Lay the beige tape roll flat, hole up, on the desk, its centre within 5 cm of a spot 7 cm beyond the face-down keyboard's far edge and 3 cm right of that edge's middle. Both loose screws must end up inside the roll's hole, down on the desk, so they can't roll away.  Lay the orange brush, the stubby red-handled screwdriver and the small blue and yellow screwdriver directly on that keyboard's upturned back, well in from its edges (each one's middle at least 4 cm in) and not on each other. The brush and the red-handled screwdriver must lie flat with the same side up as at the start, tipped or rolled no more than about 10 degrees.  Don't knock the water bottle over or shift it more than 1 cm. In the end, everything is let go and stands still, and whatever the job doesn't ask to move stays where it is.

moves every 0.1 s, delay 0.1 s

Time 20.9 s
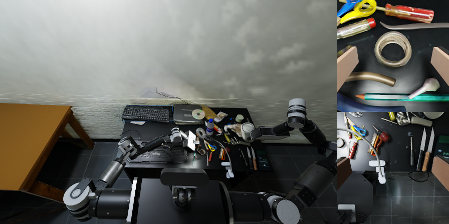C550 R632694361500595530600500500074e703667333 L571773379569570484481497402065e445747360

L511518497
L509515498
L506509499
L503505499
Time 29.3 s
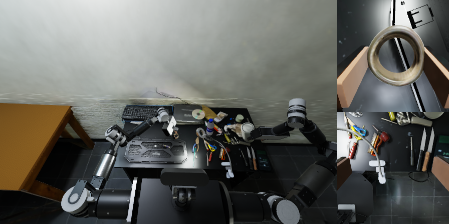C550 R632694361500595530600500500074e703667333 L510767412533593485465498406044e423727375

L446515528502501510490
L456521520502501506490e488513498
L467525514501500502490e489523494
L479523508
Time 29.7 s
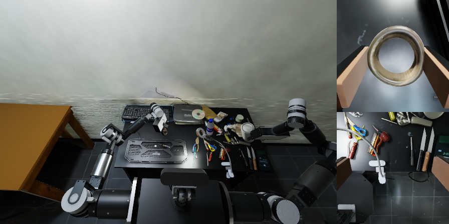C550 R632694361500595530600500500074e703667333 L494776420526596487465497407044e417728375

L486516505
L491509503500500501521
L494505502500500501521
L498502501500500500509e504508497
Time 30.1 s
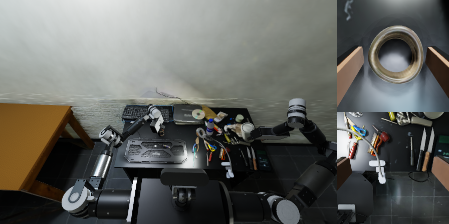C550 R632694361500595530600500500074e703667333 L490779421525596487465497406064e415732374

Le504507497
hold
hold
hold
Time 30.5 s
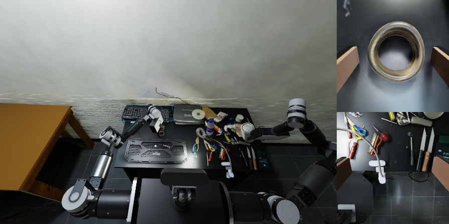C550 R632694361500595530600500500074e703667333 L490779421525596487465496406064e416732374

L499494500
L499488500
L498480501500498500500
L497474501500497500500
L495476498501489502493
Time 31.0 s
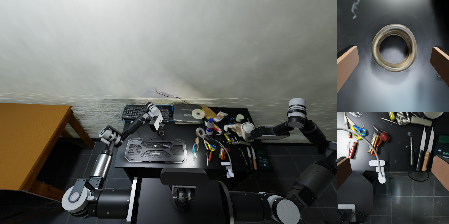C550 R632694361500595530600500500074e703667333 L489770421525596488470496405062e415730375

L494480496501480504493
L492485494500474505484
L491488493499470505486
L491491492499468506478
